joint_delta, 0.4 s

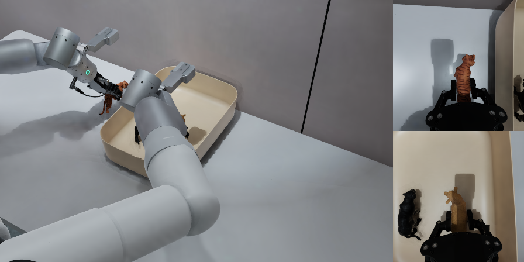R joints 71 18 -81 -67 122 32 -61, 603 -68 61, 50 2 -86, 3 -100 0, 28. L joints -71 26 79 -61 -119 35 48, 643 166 55, 51 -5 -86, 8 -99 11, 25. Camera -129 -573 931, 61 37 -70, 52 -86 0

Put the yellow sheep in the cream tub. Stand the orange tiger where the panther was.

R490496492509486493516486 L511493507513514491481484
